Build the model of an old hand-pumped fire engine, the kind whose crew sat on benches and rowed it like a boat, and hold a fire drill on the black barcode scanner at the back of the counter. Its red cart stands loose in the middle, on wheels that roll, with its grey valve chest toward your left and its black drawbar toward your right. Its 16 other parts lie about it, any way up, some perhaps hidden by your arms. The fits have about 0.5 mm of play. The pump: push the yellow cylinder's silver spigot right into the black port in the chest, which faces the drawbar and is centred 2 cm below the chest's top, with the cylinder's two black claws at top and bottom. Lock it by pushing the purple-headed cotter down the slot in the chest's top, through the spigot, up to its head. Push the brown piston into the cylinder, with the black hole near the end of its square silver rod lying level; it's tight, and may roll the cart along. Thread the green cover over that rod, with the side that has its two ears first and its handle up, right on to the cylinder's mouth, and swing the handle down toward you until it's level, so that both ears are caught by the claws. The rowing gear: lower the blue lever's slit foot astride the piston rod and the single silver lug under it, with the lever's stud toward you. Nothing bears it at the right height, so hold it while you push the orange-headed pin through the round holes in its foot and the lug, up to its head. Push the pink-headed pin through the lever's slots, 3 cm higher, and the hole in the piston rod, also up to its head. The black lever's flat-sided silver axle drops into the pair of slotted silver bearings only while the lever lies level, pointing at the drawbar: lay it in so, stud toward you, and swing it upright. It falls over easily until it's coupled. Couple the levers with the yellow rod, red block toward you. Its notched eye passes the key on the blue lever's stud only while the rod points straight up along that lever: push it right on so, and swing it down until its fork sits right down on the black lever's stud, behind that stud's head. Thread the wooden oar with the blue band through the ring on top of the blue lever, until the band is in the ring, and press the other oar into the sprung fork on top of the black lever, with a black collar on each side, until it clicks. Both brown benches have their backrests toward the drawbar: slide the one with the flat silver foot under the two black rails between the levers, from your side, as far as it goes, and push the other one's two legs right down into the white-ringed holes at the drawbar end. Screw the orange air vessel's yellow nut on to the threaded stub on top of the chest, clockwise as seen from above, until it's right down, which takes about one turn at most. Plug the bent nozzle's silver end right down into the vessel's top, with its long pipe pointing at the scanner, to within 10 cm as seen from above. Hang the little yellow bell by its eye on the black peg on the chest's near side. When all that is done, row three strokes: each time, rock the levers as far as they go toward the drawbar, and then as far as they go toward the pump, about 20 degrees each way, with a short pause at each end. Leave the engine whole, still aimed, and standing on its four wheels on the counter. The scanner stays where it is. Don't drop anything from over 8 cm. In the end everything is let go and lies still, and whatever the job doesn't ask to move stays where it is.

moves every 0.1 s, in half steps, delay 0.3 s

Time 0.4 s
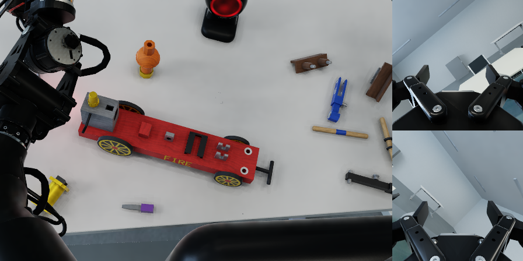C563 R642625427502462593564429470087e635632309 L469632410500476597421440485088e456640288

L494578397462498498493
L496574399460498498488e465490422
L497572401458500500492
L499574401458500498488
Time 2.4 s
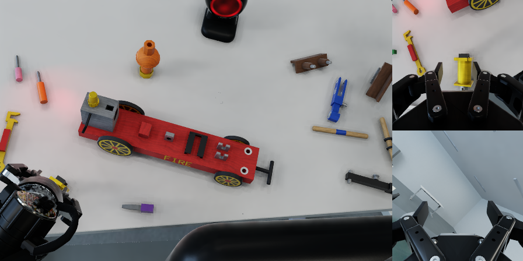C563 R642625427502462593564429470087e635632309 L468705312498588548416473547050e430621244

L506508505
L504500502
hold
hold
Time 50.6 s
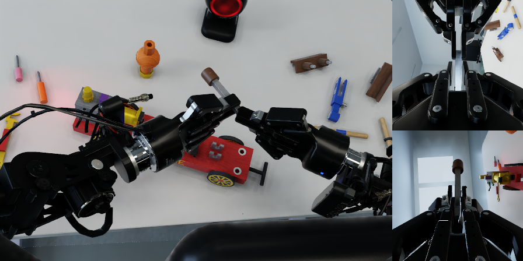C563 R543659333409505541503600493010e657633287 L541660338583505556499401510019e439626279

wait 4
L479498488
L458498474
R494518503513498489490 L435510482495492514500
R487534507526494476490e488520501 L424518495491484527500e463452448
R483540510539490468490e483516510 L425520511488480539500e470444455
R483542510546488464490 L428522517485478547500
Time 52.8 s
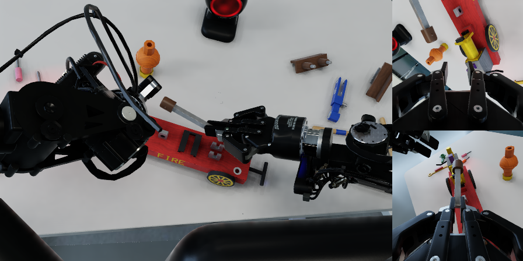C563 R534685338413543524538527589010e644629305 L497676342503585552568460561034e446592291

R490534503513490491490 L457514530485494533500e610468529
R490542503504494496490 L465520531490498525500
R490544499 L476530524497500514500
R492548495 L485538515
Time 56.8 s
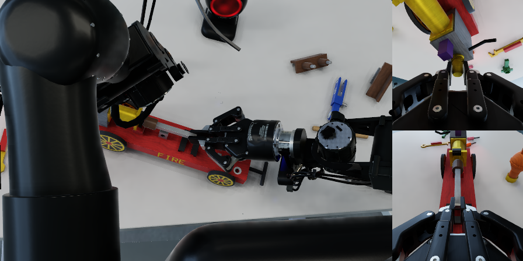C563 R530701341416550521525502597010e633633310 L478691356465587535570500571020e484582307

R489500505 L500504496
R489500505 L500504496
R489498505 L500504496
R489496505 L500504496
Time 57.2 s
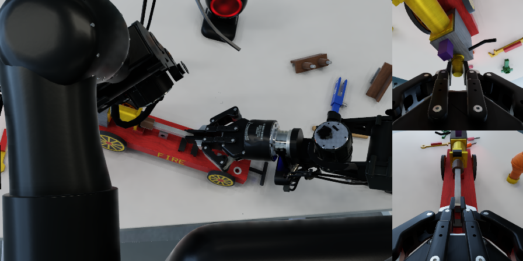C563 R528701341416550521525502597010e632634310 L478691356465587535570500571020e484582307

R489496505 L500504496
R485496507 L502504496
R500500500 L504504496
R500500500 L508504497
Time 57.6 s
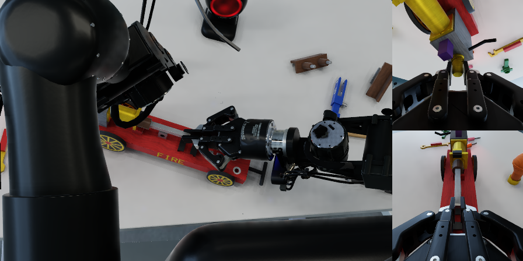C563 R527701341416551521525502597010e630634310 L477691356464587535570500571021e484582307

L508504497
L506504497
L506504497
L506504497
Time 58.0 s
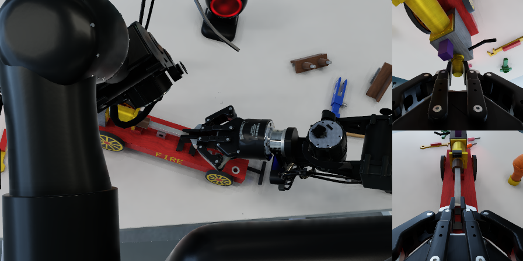C563 R526701341416551521526502597010e630634310 L477691356464587535570500571021e484582307

R506498499 L506504497
R512496497 L506504497
R510496499 L506504497
R506498503 L504504496
L504504498
L504504498
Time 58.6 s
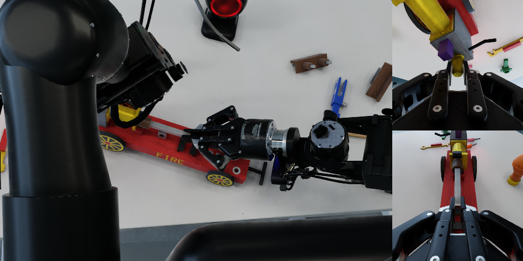C563 R527701341416550521525502597010e631634310 L477691356464587535570500571021e484582307

L504504496
L504504496
L504504496
L504504496
L504504496
L504502498
L504502498
R496500502 L504504496
R492500503 L504504496
R490500503 L504504498
R488500501 L504504496
R486500503 L504504496
R484498504 L504504498
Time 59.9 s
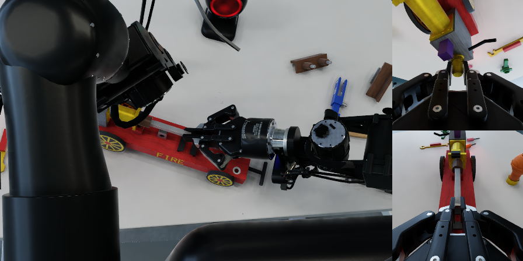C563 R527701341416551521526502597010e631634310 L477691356464587535570500571020e484582307

R485498505 L504504496
R486500503 L504504496
R484500504 L504504498
R486498503 L504504496
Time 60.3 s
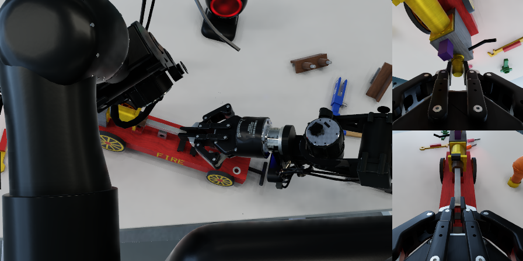C563 R525701342416551521525502597010e629635311 L477691356464587535570500571020e484582307

R486500503 L504504496
R484500504 L504504498
R484500504 L504504496
R486498503 L504504496
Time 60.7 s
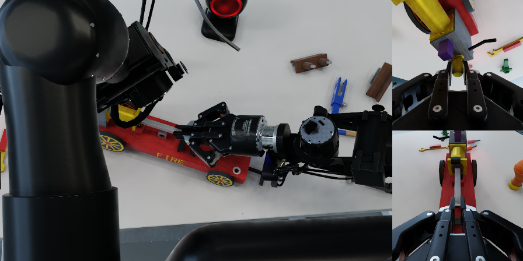C563 R522701343416551521525502597010e627635311 L477691356464587535570500571020e484582307

R484498502 L504504498
R486500503 L504504496
R486500503 L504504496
R488500503 L504504496
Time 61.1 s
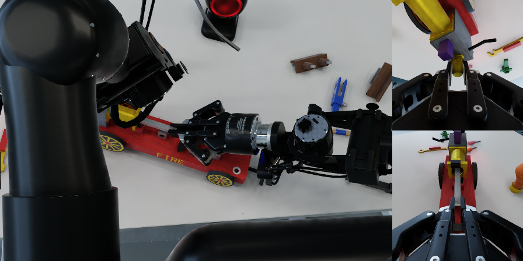C563 R520701343416551521525502597010e624636312 L477691356464587535570500571020e484582307

R490498501 L504504496
R492498501 L504504498
R494500501 L504504498
R494500501 L504504496
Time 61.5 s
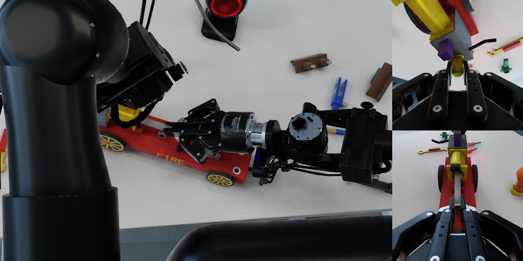C563 R518701344416551521525502597010e622636312 L477691356464587535570500571020e484582307

R496500500 L504504496
L504504496
L504504496
L504504496
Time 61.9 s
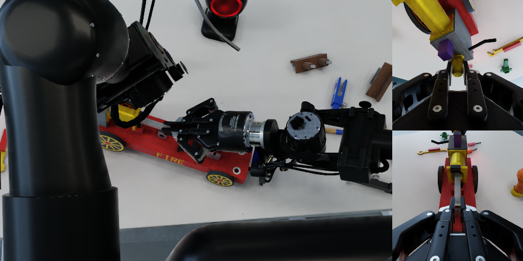C563 R517701344416551521525502597010e622636312 L477691356464587535570500571020e484582307

L504504498
L504504498
R500500500500500502514 L504504496500502498514
R500500500500500502509 L504504496500502498513
R500500500500500500507 L502502496498500498511
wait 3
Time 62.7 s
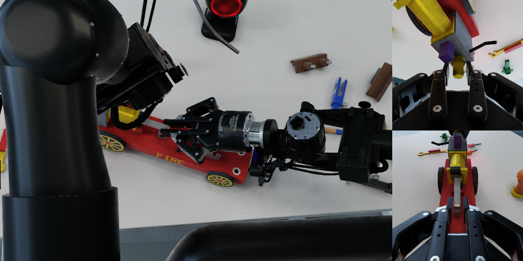C563 R517701344416550521525502597018e622636312 L478692355466587535571500570031e484582307

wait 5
R516484496 L507482495
R533468491 L511462489
R553464493501500494500 L513454495500504500500
R561466494499502488500 L508456499498508500500e522458480
R577466491496502476500 L506464501492514501500e524460480
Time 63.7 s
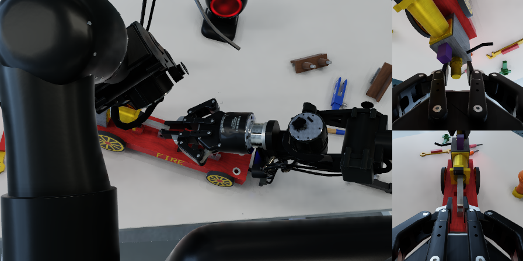C563 R517700343416550520525502597018e623636312 L478691354466588534570500571032e483582307

R588466484493500465500 L506466505490520501500
R596472487492500457500 L504466504484528500500
R596480487492500453500 L498464504478534498500
R594498485492500453500 L497456508472546495500e502468478
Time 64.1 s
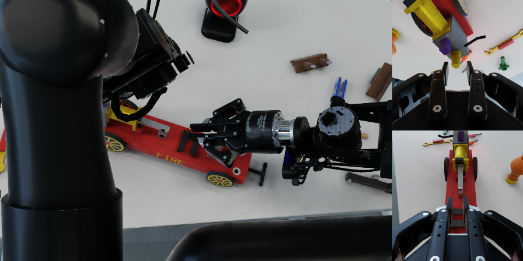C563 R531693339423562518525503597018e634625313 L481684352469590531575504565032e486573303

R590514484492500453500 L495452508471554493500e502472480
R586530482490500455500e483448514 L497448512471560491500
R578536483492500459500e474454516 L497450510471562487500
R561542492497498470500 L489480509475556484500
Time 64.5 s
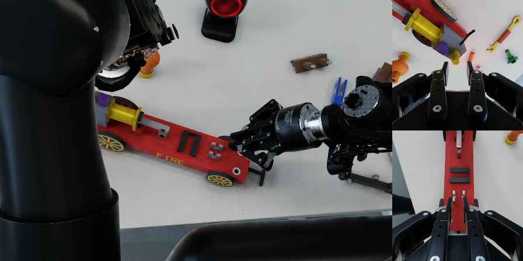C563 R551692334448585512526502597018e639612313 L481677351479596520592512538032e484569300

R545548492498498480500 L485514505478550482500
R525552494497500490500e473500511 L488540497481538484500
R506552497e466502515 L494550497485526487500
R498526504 L499552494491512493500e502538520
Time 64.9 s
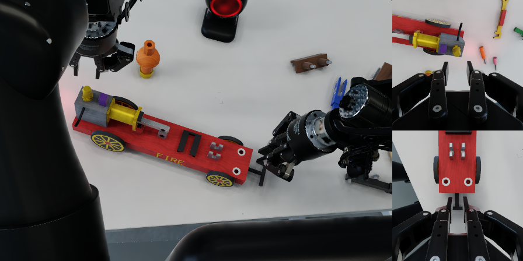C563 R565700331472596508526500597018e635606316 L480670353493600507599508490032e476570299

R498508502 L500550496
Re485486505 L502528498
Re487486505 L502510498
R500496504
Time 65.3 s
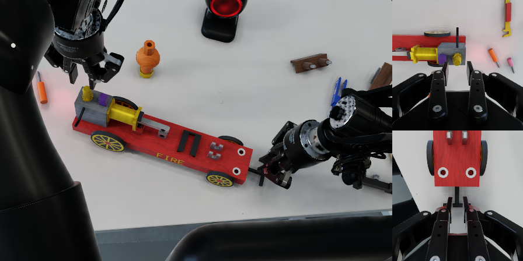C563 R567708330474596506526501597018e631606318 L479679353501600499597499474032e470580303

hold
hold
hold
hold
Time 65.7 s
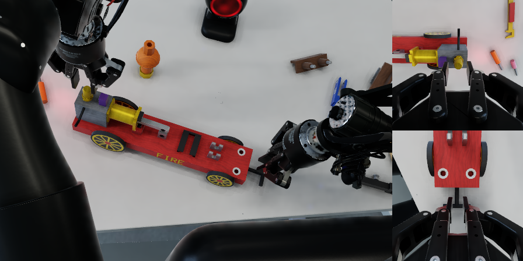C563 R567708330474596506526500597018e630605318 L479682352501600499597499474032e471581304

hold
hold
hold
hold
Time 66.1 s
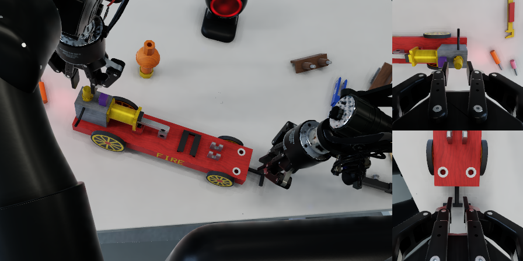C563 R567708330475597506526501597018e630605318 L479682352501600499597499474032e471581304

R496516500 L500516500
R494532501 L500532500
R492538497e467510511 L498538496
R492536495e463506513 L498536498e519514512
R492522503 L498528498e523508510
R492516503 L502518498
R496510498500500498481 L502510500500502500467
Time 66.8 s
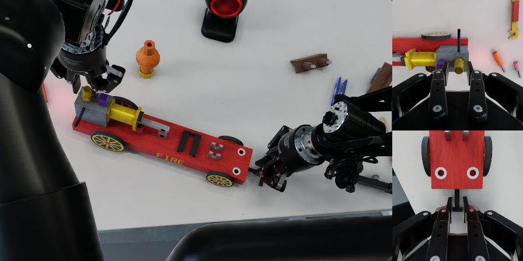C563 R567713330474596506527501596018e627607319 L479686352501600499596499474032e471584305

R500506496498500498481e490498503 L502506498500500498467
R500504498498500500491 L502502500500500500480
R502502498500500500492 L500502500500500500484
R502502498500500498492 L500502500500500500484
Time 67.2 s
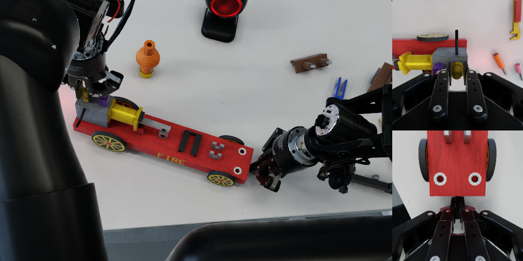C563 R565716331475597507526500596008e623608320 L479690352500600499596499474018e474585306

R502502498500500498492 L500502500500500500484
R502502498
hold
hold
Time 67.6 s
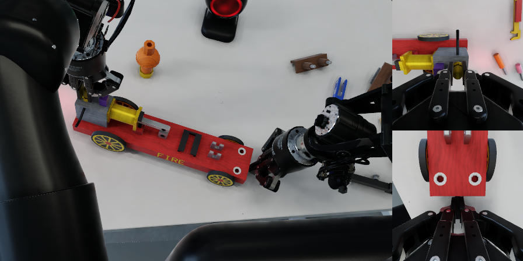C563 R565716331475597507526500596008e623607320 L479690352500600499596499474016e474585306

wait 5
R502498498 L500496500
R502492498 L500492500
R508494499 L504492496
R512496503500496500492 L509494493500496500490
R525498508500492500492e502478498 L519494486502492500490e526476498
R535498511500490500492e508474497 L528494483502492500490e534472497
R547496511500488500492 L539492474500490502490
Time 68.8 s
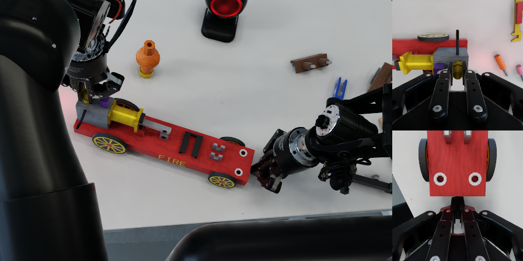C563 R566716330475597506526501597008e623606320 L480690351500600498597499474016e475584306

R553496515502488500492 L543492468502488500490
R557496515502486500492 L550492465502486500490
R559498516502484500492 L552492463502484502490
R561498518502484500492 L556494463502486502490
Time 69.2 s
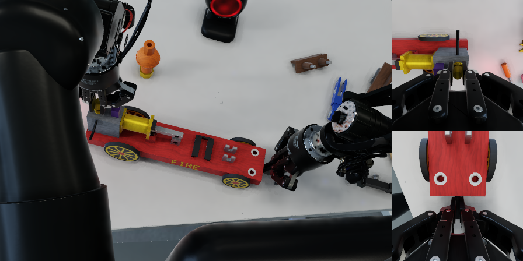C563 R572716331475597504518501598008e625603320 L485690346501600498598499482017e480580306

R559496518500484500492 L556494463502486500490
R557496517500486500492 L552492465502486500490e513482491
R553498515502488500492 L549492467502488502490e505486492
R545498514502488500492 L543494470500490500490
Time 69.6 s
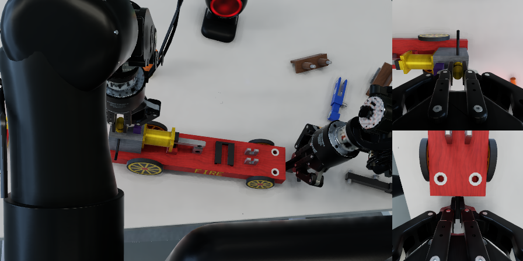C563 R585716333474597500505501600008e631600317 L497690337501600498600499496016e487574304

R539498514502490500492 L539496474500490500490
R527498513502494500492 L528496485502494500490
R519498508500496498492 L517496492502498500490e490500499
R510502505 L508500497e482506502
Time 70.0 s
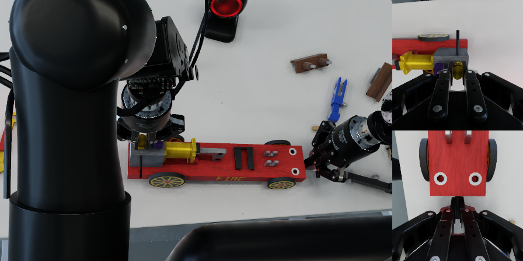C563 R595715335474597498494501600008e634598316 L506690329501600498600499506016e489572302

R504506504 L504506500
R502506502 L500506500
R502506502
R502504504
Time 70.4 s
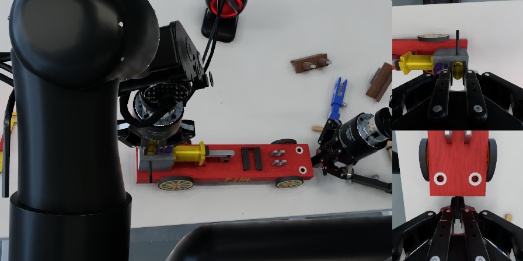C563 R598715336475597497492501600008e635598315 L510690327501600499600500508016e490572302

R502502504
R502502502
hold
hold
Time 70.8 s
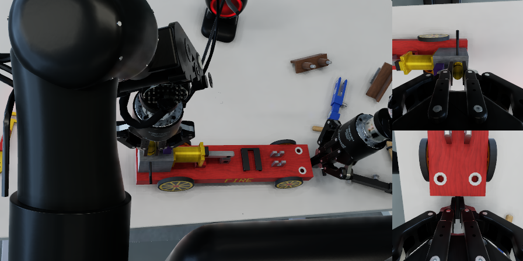C563 R598716336474597497491501600008e635599316 L510690327501600499600499508016e489572303

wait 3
R502502502502500500514 L500502502500500500514
R502502502502500500513 L500502502500500500513
R502502500500502500510 L500500502500500500510
R500500498
hold
hold
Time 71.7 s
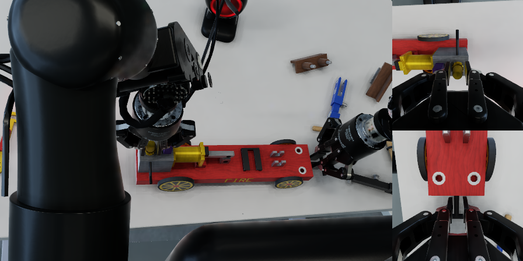C563 R598716337475597498491500600018e635599316 L510690328501600499600499508026e489572303

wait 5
R504478500 L500480500
R510454503 L498462500
R512442519506502501500 L491456505502498500500
R513444529512504501500 L483458506
R516442542520510500500 L465466511504492504500
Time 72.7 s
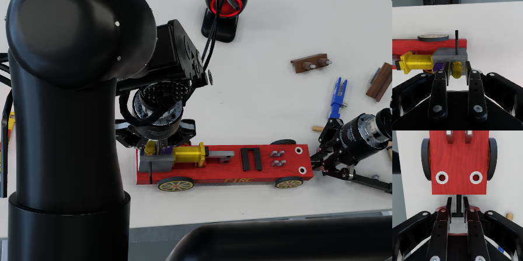C563 R599714336474597497492501600019e636597315 L509688327501600498600500508027e489571302

R519438554528514501500 L448470515505488509500
R520432566538520504500 L430476517509482513500
R523430571544524504500 L418478520511476515500
R524430569546526504500 L403482523514470519500e512480483
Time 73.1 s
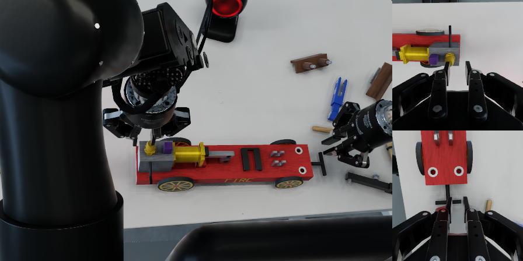C563 R601703342474596508497491600019e641589310 L504681329499600500599501512027e486566298

R522432566546526506500 L395486528518466522500e521484488
R518434562547524509500 L395500526522464524500
R520436562547524511500 L399514525524462524500
R523438558543522510500 L404532517524462522500
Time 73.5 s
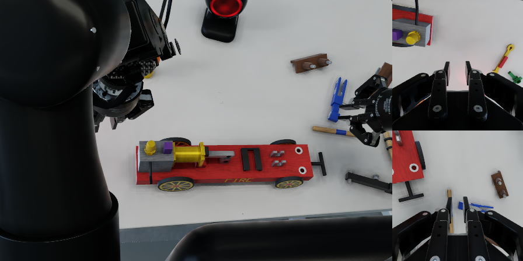C563 R606689357476588541514461591019e648584302 L486677333486599506594511531027e485563295

R523440558541520510500 L406546513524462522500
R519444556537518510500 L411560510524464520500
R517452550529514509500 L414568512526466519500
R514458544522510506500e511518495 L417576508529468517500
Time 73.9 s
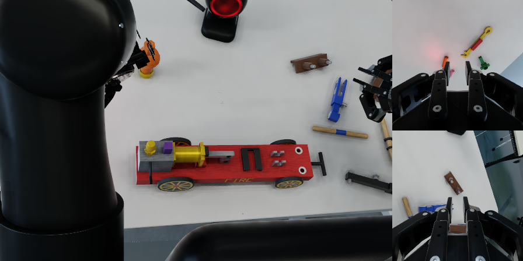C563 R610675371480566572532434569019e654585297 L465680340466592519579517559027e486567298

R512462539516506504500e511516493 L417580506529468517500
R514484521508504501500 L419582504525472514500
R508498505 L425580507521478510500
L437574506515484507500
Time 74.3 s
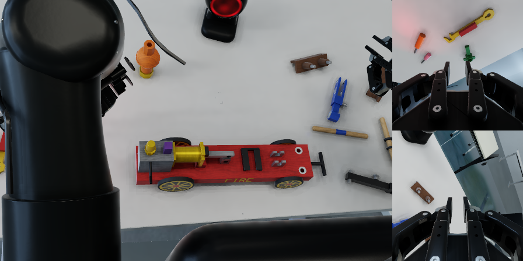C563 R613664381484549586541424551019e655588297 L447692344448581528559510580027e484581306

L443568505512488505500
L459556504504496502500
Re509512493 L470548503
Re509512493 L484526500
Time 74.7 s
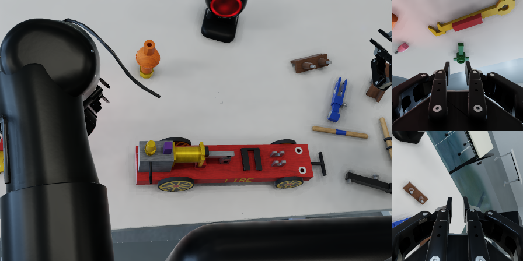C563 R614663383485547587542423549019e656589296 L434705347439573531547502588027e479599311

R506506497 L494512495
L500504496
R498496504
R498496504
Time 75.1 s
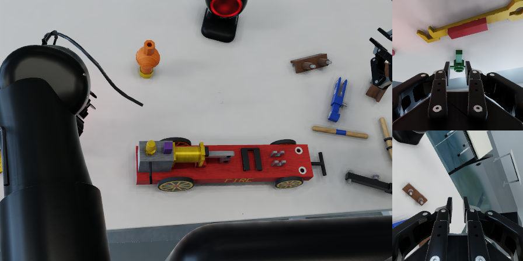C563 R614663383485547587542423549019e657590296 L428713348438571532545500589027e476609310

hold
hold
hold
hold
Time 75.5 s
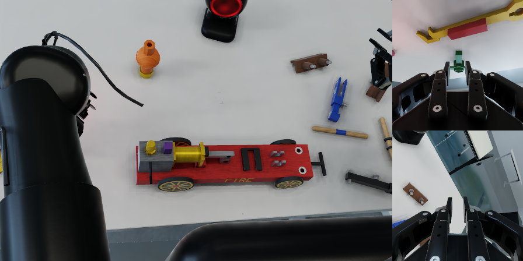C563 R614663383485547587542423549019e657591296 L428714348438572532545500589027e476609310

hold
L489512505
L479522510
L475526510
L477524508
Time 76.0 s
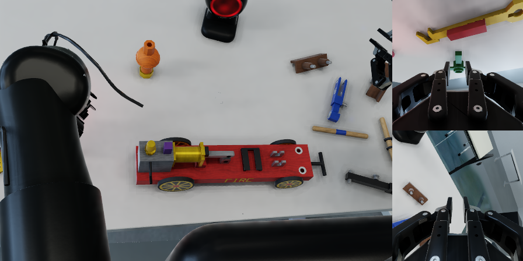C563 R614663383485547587542423549019e657591296 L428714348438572532545500589027e476609310

L483518506
L487514505
L494508503502498500472
L498502502502498500472
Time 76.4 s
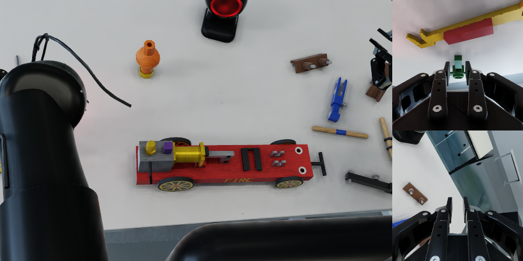C563 R614663383485547587542423549019e657591296 L424719350438572532546500589027e475615309

L502500500500500500484
L502500502500500500489
L502500502500500500489
L502500502500500500489
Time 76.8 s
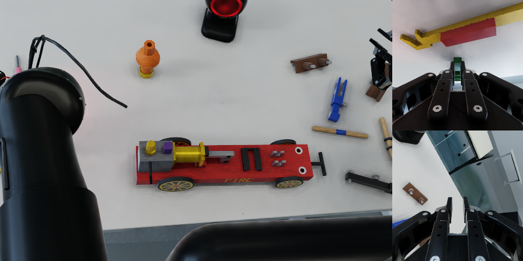C563 R614663383485547587542423549019e657591296 L422720351437571531545500589011e474617309

L500488500
L500478500
L500462504
L497448510
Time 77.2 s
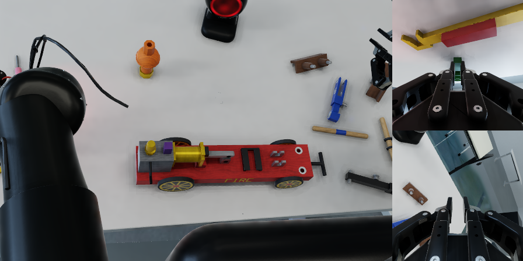C563 R614663383485547587542423549019e657591296 L423720350437571531545501589011e474617309

L497462510
L497482510
L498494504
L498496504
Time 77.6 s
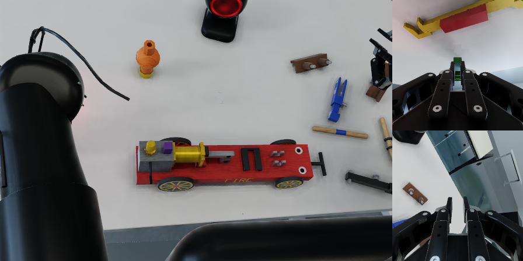C563 R614663383485547587542423549019e657591296 L423714350437572530545501589011e474611310

L498496504
L499496506
L500496504
L500496504
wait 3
